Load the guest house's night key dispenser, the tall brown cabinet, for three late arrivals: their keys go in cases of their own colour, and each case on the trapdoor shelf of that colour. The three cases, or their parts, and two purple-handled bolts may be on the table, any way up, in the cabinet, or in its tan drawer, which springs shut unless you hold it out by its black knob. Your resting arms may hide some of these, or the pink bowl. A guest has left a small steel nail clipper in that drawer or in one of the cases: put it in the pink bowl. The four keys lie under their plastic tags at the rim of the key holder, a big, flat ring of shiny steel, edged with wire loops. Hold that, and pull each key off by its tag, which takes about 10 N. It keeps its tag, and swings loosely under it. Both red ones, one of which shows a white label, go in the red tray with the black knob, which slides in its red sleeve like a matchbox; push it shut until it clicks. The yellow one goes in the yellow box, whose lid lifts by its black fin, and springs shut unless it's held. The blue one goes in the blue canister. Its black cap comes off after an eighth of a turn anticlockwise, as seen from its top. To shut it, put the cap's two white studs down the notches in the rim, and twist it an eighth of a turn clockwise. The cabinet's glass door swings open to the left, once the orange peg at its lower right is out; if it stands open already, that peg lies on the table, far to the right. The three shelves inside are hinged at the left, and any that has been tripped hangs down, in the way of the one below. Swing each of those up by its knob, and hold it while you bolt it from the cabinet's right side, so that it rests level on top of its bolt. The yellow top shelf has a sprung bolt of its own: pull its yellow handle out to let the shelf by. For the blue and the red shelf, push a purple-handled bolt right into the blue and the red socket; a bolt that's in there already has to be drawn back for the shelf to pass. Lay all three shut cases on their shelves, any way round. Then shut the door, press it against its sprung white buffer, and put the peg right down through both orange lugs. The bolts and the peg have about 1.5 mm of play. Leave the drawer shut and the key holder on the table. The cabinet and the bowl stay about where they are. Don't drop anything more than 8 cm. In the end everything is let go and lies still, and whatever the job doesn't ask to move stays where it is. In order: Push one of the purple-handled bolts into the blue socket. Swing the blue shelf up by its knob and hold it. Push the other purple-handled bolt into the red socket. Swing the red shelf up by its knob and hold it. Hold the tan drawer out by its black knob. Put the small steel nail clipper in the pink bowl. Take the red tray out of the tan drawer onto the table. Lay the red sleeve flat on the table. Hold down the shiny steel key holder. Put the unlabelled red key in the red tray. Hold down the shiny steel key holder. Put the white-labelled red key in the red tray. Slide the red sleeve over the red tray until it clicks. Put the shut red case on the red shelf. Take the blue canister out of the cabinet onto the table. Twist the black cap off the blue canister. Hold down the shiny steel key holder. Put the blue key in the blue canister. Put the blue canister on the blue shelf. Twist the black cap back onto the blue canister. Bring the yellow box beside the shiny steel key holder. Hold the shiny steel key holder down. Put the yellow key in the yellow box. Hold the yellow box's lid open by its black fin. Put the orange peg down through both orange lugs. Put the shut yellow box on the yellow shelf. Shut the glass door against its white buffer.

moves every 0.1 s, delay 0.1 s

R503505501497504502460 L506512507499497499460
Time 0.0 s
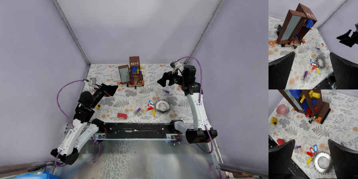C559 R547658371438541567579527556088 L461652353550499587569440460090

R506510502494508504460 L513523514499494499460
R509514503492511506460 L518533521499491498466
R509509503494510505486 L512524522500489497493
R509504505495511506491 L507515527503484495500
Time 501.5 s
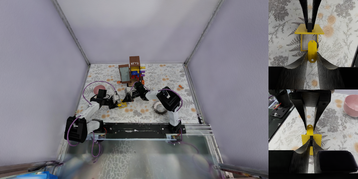C559 R469716351406519470470500595008 L459726345574564521532494405022

R512495505495501517493 L492508506502497504490
R511495504496502513493 L492508506502497504490
R509496502497503508493 L493508505502497504490
R507497501498504504493 L493508505502497504490
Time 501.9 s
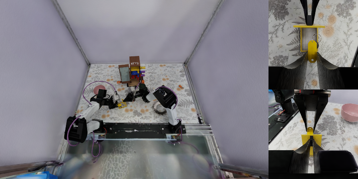C559 R471715352405504468468500595008 L459726345574564521532494406022

R506497501499503502493 L493508505502497504490
R505498502499503502493 L493508506502497504490
R505498503500503502493 L493508506502497504490
R505498503500503502493 L493508505502497504490
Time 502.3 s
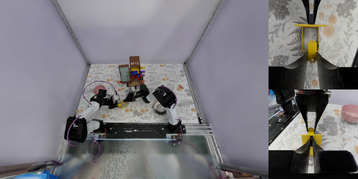C559 R471715352405502468468500595008 L459726346573564522533495406022

R505498503500503501493 L494508503502498503490
R505498503500504501493 L494508503501498503490
R505498503500503501493 L494508502501498503490
R505498503500504501493 L494508502501498503490
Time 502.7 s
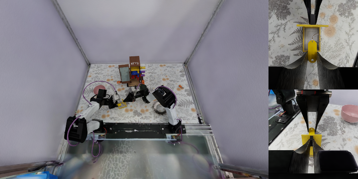C559 R471715352405502468468500595008 L459726346573564523533496406022

R505498503500504501493 L494508502501498503490
R505498503500504501493 L494508502501498503490
R505498503500503501493 L494508502501498503490
R505498503500504501493 L494508502501498503490
R504498503500503501493 L495507501501498503490
R504498503500503501493 L496506501
R504498503499503501493 L497503501
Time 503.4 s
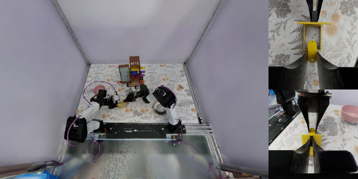C559 R471715351405502468468500595008 L458728346572566524534497406022

R504498504499503501493 L498501502
R504498504500503501493
R504498504500503501493
R504498504500503501493
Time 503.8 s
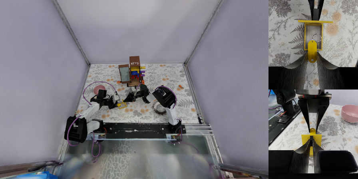C559 R471715351405501468468500595008 L457728347571566525535498406022

R504498504500503501493
R504498504500503501493
R504498504500503501493
R504498504500503501493
R503498504500503501493
R502498503
R500498502
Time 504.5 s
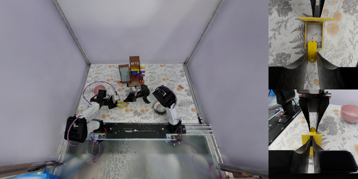C559 R472715352405501469469500595008 L457728347571566525535498406022

R500498501
R499498501
R499498501 L504504499499500499490
R499498502 L508507499499501498490
R499498501 L515506502
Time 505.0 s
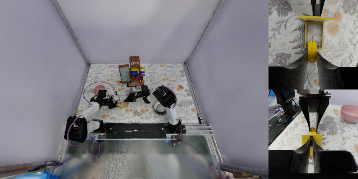C559 R473715352405501469469500595008 L457729347571566525535498406022

R499498502 L521502506
R499498502 L525498510502500498490
R499498502 L524497512
R499498501 L517504508
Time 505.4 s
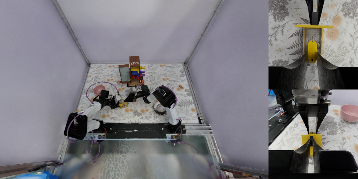C559 R473715352405501469469500595008 L462731348572565523533497406022

R499498501 L511510504499498500490
R499498501 L507514501
R499498501 L504518498
R499498501 L502517495497499502490
